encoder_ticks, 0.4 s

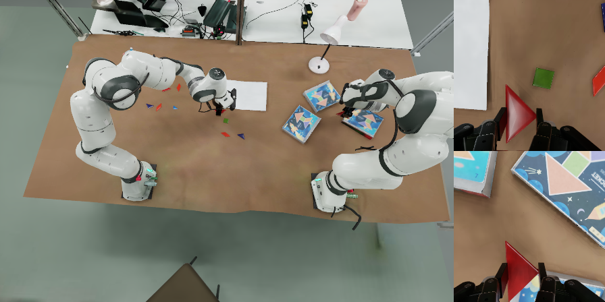R joints -12 2 -2 -151 -3 154 -81, 416 -634 78, 0 0 -100, 94 -34 0, 40. L joints -20 28 -29 -120 24 142 26, 394 100 58, 0 0 -100, -100 0 0, 40. Camera -209 18 1172, 31 2 -95, 6 -100 0
1912,2071,2024,324,2018,3797,1125,40,1820,2371,1721,687,2316,3669,2347,40

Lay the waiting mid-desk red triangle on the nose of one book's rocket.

1819,2174,1956,456,2056,3765,1015,0,1693,2477,1744,850,2340,3601,2221,0
